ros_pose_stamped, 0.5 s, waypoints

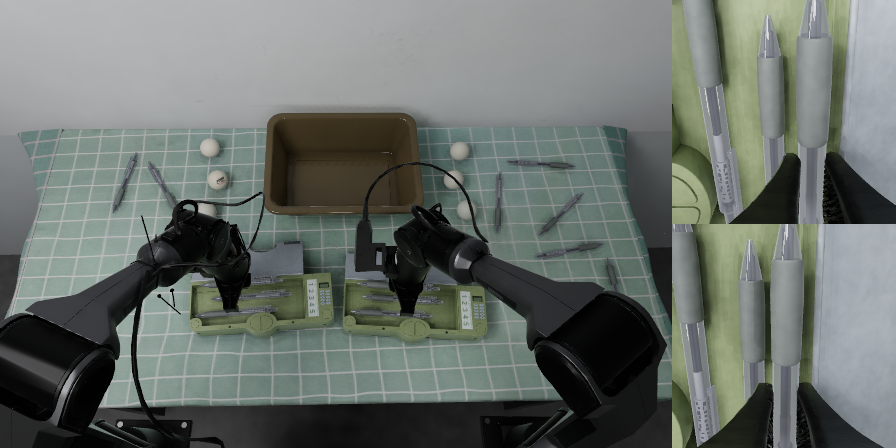R 262 -117 66, -1 -1 -100, 100 -8 -1, 10. L 271 164 70, -1 -6 -100, 100 6 -1, 10. Camera 4 12 871, 42 -2 -91, -2 -100 1
right_pose: {position: {x: 0.2615, y: -0.1174, z: 0.0660}, orientation: {x: 0.736, y: 0.677, z: -0.010, w: 0.000}}
right_gripper: {position: 0.0098}
left_pose: {position: {x: 0.2708, y: 0.1640, z: 0.0699}, orientation: {x: 0.684, y: 0.729, z: -0.023, w: 0.016}}
left_gripper: {position: 0.0097}

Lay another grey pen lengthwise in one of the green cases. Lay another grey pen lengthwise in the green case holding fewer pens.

right_pose: {position: {x: 0.2597, y: -0.1173, z: 0.0630}, orientation: {x: 0.735, y: 0.678, z: -0.011, w: 0.000}}
right_gripper: {position: 0.0026}
left_pose: {position: {x: 0.2693, y: 0.1630, z: 0.0647}, orientation: {x: 0.680, y: 0.732, z: -0.027, w: 0.015}}
left_gripper: {position: 0.0025}
